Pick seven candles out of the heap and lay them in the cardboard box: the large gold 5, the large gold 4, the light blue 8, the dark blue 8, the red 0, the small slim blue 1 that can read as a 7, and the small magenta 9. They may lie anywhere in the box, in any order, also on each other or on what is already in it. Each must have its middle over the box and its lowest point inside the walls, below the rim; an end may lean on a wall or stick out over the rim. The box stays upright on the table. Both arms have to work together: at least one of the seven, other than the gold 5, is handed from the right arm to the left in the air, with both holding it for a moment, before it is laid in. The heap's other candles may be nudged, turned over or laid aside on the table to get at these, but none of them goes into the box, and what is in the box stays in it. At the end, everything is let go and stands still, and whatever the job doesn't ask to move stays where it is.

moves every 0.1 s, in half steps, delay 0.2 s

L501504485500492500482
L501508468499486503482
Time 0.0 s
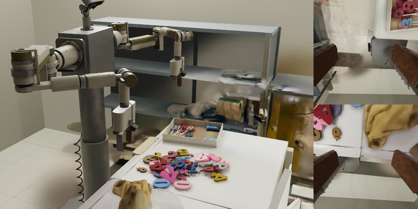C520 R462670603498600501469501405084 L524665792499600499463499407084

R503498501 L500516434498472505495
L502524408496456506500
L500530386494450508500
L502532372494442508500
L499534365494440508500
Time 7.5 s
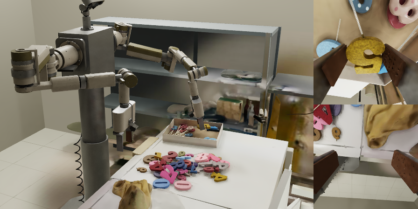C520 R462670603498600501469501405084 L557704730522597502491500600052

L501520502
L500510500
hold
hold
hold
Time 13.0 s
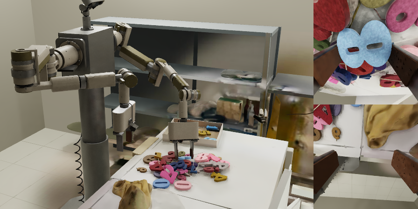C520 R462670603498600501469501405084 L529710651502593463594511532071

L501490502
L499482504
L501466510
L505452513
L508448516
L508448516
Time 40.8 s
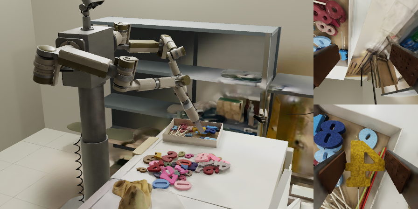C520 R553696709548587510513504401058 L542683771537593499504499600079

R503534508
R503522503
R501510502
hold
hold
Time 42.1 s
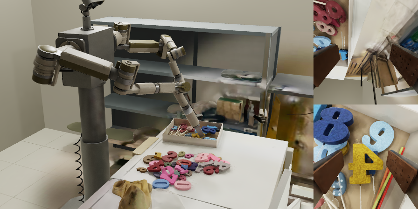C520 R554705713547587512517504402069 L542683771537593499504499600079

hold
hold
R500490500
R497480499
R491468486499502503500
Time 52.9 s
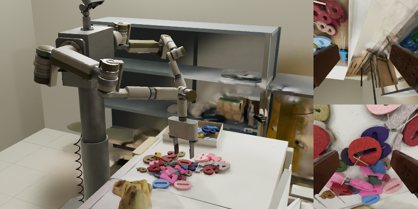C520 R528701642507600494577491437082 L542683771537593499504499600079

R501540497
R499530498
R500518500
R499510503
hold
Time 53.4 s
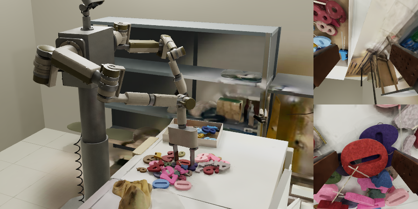C520 R528711641508599494578490438084 L542683771537593499504499600079

hold
hold
hold
R500500500500500500479
R500500500500500500478
R499500498500500500493
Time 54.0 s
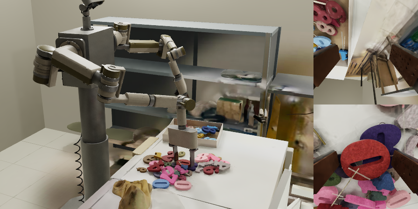C520 R528711641508599494578490438077 L542683771537593499504499600079

R500500500500500500493
R502500499500500500493
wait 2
R505496507
R510494511
R515482518
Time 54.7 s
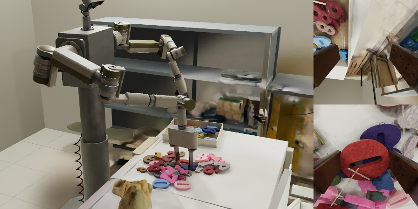C520 R528711642508599494578490438070 L542683771537593499504499600079

R517466526
R516454528
R513448525
R510458516
R506470511
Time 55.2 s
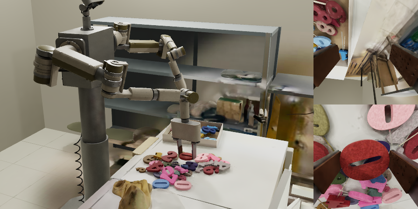C520 R532702648508599494578490438070 L542683771537593499504499600079

R502484506
R501496502
hold
hold
hold
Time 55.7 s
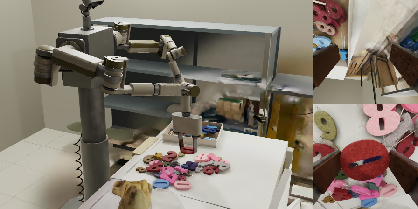C520 R533698649509599494578489438070 L542683771537593499504499600079

R499498515503508501490
R497498529504514501490
R492498562506524498490
R489498589508536497490
R487496613512542498490
R485496626514548497490
R485496632514550497490
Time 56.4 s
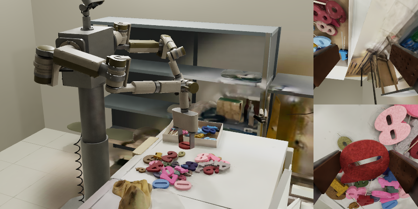C520 R531697664508600497559493420070 L542683771537593499504499600079

R485496632515550499490
R483496631515550499490
R483496631512550498490
R484502624512546498490
R485506620512542498490
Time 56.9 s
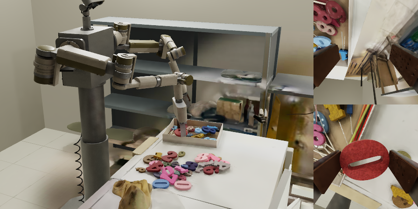C520 R527696703512599506506505400070 L542683771537593499504499600079

R489518589508532499490
R493528564506522498490
R497532533502512499490
R498532513
R500520506
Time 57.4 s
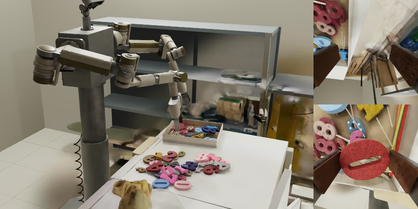C520 R525701723516598509479512403070 L542683771537593499504499600079

R500510500
hold
hold
hold
hold
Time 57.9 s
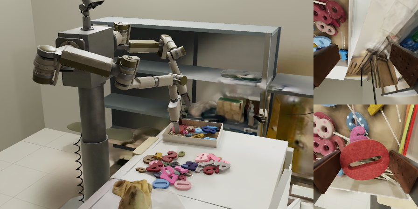C520 R525704724516598509478512403070 L542683771537593499504499600079

R500500500502500499514
R500500500502500499514
hold
hold
hold
hold
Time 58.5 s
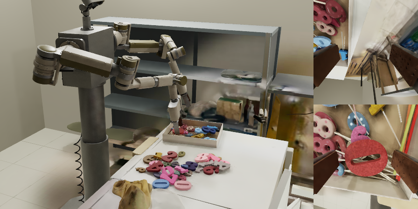C520 R525704725516598509479513403083 L542683771537593499504499600079

R499490498
R499480496
R501466474
R503454454
R510454420
R514456395
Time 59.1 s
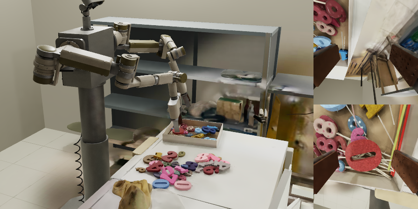C520 R525698720516598510479513403083 L542683771537593499504499600079

R516460376
R517464369
R515470380
R512474396
R509482429
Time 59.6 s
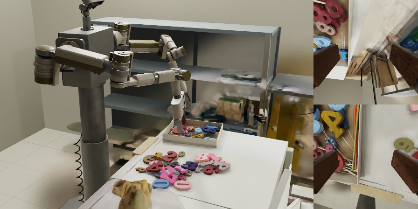C520 R528688692516598510479513403083 L542683771537593499504499600079

R507488455
R502494480
R500498494
hold
hold
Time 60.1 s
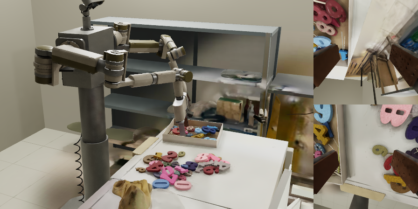C520 R530685678516598510478513403083 L542683771537593499504499600079

hold
hold
hold
hold
hold
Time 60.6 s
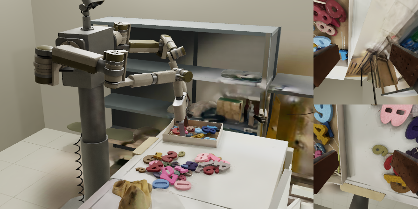C520 R529685678516598510478513403083 L542683771537593499504499600079

hold
hold
hold
hold
hold
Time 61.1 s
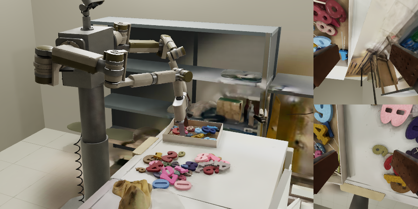C520 R529685678516598510478513403083 L542683771537593499504499600079

hold
hold
hold
hold
hold
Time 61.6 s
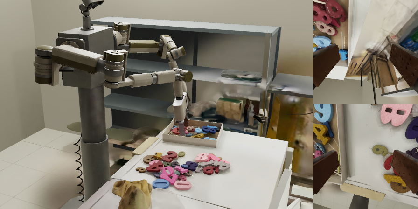C520 R529685678516598510478513403083 L542683771537593499504499600079

done
